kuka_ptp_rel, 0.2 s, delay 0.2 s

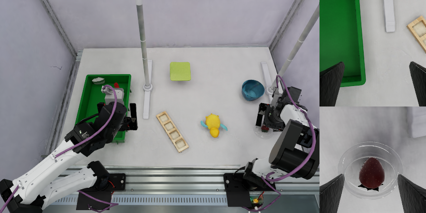R joints -27 82 43 -31 -4 -11, 237 -421 34, 34 -10 -94, -28 -96 0, 70. L joints -46 45 47 -43 -31 -28, 211 193 201, 81 -12 -57, -9 -99 7, 85. Camera -171 20 941, 50 4 -87, 1 -100 -4

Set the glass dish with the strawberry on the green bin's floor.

R: PTP_REL {A1 2.52, A2 -1.80, A3 2.51, A4 -4.55, A5 0.59, A6 1.54}
R: GRIP(59.7)
